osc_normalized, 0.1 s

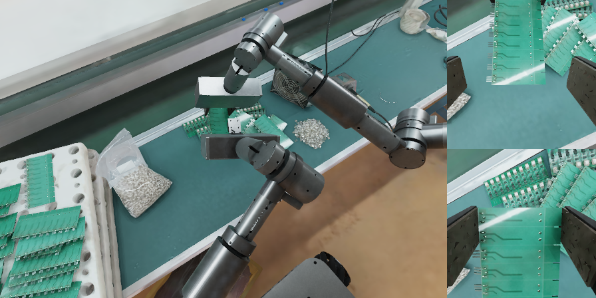R 630 -70 166, 37 -1 -93, -47 -86 -17, 59. L 515 -14 207, 59 -19 -78, -48 -86 -16, 77. Camera 217 215 810, 40 -30 -86, -59 -80 0

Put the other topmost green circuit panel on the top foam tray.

[0.000, 0.000, 0.000, 0.000, 0.000, 0.000, -0.39, 0.028, -0.011, -0.036, 0.003, -0.003, 0.002, -1.00]
